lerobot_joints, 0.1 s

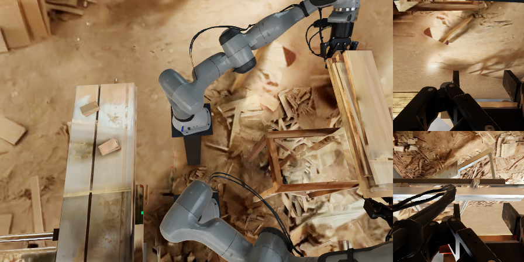R joints 38 -94 28 -64 80 57 51, -637 -252 482, 0 68 -73, -100 0 0, 56. L joints -40 -94 -30 -64 -78 58 -50, -639 264 477, 0 -68 -73, 100 -1 1, 56. Camera -33 322 1355, -2 -35 -94, -100 7 0
{"right_j1.pos": 38.1, "right_j2.pos": -94.1, "right_j3.pos": 28.1, "right_j4.pos": -64.0, "right_j5.pos": 79.9, "right_j6.pos": 57.0, "right_j7.pos": 51.2, "right_grip.pos": 64, "left_j1.pos": -40.1, "left_j2.pos": -94.0, "left_j3.pos": -29.9, "left_j4.pos": -64.3, "left_j5.pos": -78.5, "left_j6.pos": 58.1, "left_j7.pos": -49.8, "left_grip.pos": 64}

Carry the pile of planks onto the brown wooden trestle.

{"right_j1.pos": 38.9, "right_j2.pos": -94.2, "right_j3.pos": 31.6, "right_j4.pos": -63.2, "right_j5.pos": 77.4, "right_j6.pos": 60.6, "right_j7.pos": 52.7, "right_grip.pos": 64, "left_j1.pos": -38.8, "left_j2.pos": -94.7, "left_j3.pos": -30.8, "left_j4.pos": -63.7, "left_j5.pos": -78.4, "left_j6.pos": 60.4, "left_j7.pos": -50.6, "left_grip.pos": 64}
